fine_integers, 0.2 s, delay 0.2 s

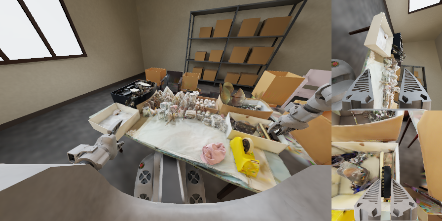R 185 -696 99, 23 -10 -97, -41 -91 0, 33. L 108 266 198, 92 1 -39, 39 -2 92, 119. Base. Camera -234 23 587, 81 0 -58, 0 -100 -1
18492,-69576,9875,29949,-6421,3787,3303,10757,26565,19834,15126,14861,10177,11888,0,0,0

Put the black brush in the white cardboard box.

18212,-69623,9054,29946,-6416,3713,2751,10762,26563,19844,15124,14859,10178,11878,-1,7,1
